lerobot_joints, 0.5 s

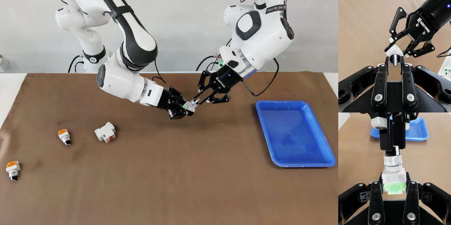R joints 14 18 17 -108 66 133 -109, 532 69 194, -6 82 -57, 100 7 0, 38. L joints -14 -4 -9 -121 -45 128 46, 527 106 248, 8 -61 -79, -67 -62 41, 24. Camera 1052 -30 880, -59 3 -80, 3 100 2
{"right_j1.pos": 14.4, "right_j2.pos": 17.7, "right_j3.pos": 17.0, "right_j4.pos": -108.1, "right_j5.pos": 65.9, "right_j6.pos": 132.7, "right_j7.pos": -108.9, "right_grip.pos": 43, "left_j1.pos": -14.2, "left_j2.pos": -3.7, "left_j3.pos": -9.1, "left_j4.pos": -121.1, "left_j5.pos": -45.0, "left_j6.pos": 127.9, "left_j7.pos": 45.9, "left_grip.pos": 28}

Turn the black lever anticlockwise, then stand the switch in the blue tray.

{"right_j1.pos": 14.4, "right_j2.pos": 17.7, "right_j3.pos": 17.0, "right_j4.pos": -108.1, "right_j5.pos": 65.9, "right_j6.pos": 132.7, "right_j7.pos": -108.9, "right_grip.pos": 0, "left_j1.pos": -14.6, "left_j2.pos": -3.4, "left_j3.pos": -9.5, "left_j4.pos": -121.7, "left_j5.pos": -45.5, "left_j6.pos": 129.2, "left_j7.pos": 46.1, "left_grip.pos": 28}
